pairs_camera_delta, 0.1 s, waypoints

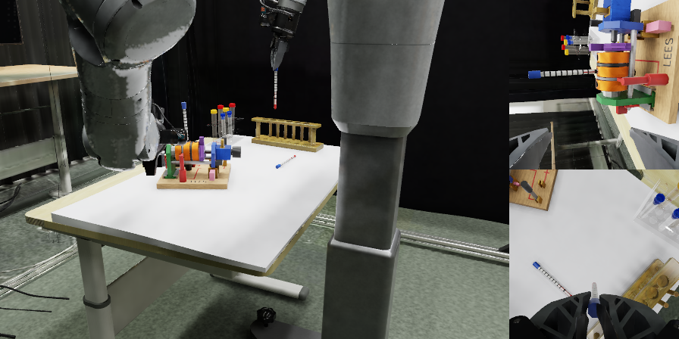R 64 -309 1266, -26 93 25, -20 -30 93, 9. L -205 -70 932, 3 -7 100, 1 100 7, 59. Camera 389, 0 -95 -32

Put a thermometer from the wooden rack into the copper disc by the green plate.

R: position x=-9 y=+2 z=-7 rotation rx=+0.3 ry=-1.0 rz=-0.5 grip=-7 | L: position x=+0 y=+0 z=-1 rotation rx=+0.1 ry=+0.3 rz=-0.2 grip=+1
